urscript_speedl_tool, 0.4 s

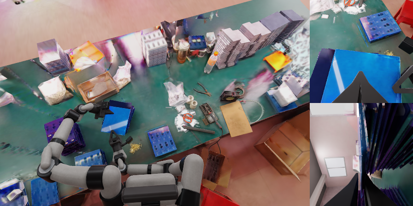R -276 1164 276, -36 7 93, -1 100 -7, 8. L -262 1046 365, 74 67 -2, -3 0 -100, 0. Camera 1354, 0 92 38, 100 0 0

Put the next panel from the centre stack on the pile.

speedl(in_tool([0.000, -0.021, 0.001, 0.01, -0.01, 0.00]), a=5) # right
rq_move(255) # right
speedl(in_tool([0.000, 0.000, 0.000, 0.00, 0.00, 0.00]), a=5) # left
rq_move(255) # left
